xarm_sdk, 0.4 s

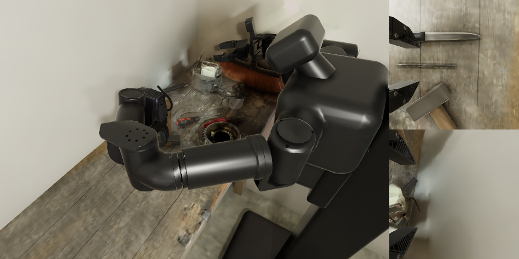R 483 -335 215, 92 26 -28, 27 -96 -1, 103. L 443 155 58, -1 0 -100, 1 -100 0, 59. Camera -19 613 816, 38 -58 -72, -85 -53 -1
right.set_servo_cartesian([482.9, -335.2, 214.9, -177.6, -73.8, 13.3])
right.set_gripper_position(850)
left.set_servo_cartesian([442.7, 154.9, 58.1, 180.0, 0.7, 0.4])
left.set_gripper_position(488)

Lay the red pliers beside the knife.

left.set_servo_cartesian([444.4, 153.8, 61.1, 179.9, 0.4, 0.3])
left.set_gripper_position(494)
